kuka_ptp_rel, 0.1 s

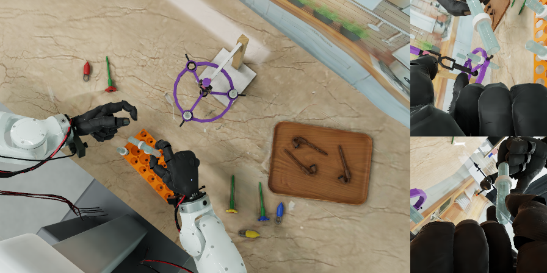R joints -41 -38 -13 -103 -5 -18 -45, 339 22 209, -22 97 -11, -96 -24 -16, 13, tips -22 -120 186, -7 -146 194, -24 -119 109, -11 -114 98, 0 -120 88. L joints 62 -13 -11 -129 -75 -13 30, 364 117 210, 43 -86 26, 50 0 -86, 30, tips -44 132 201, -34 165 195, -32 128 106, -16 126 95, -5 130 83. Camera 352 -123 1292, 9 6 -99, 61 -79 0

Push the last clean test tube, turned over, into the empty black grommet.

R: PTP_REL {A1 -1.19, A2 -1.13, A3 0.56, A4 0.77, A5 2.23, A6 -0.88, A7 -1.53}
R: GRIP(0.0)
L: GRIP(32.0)
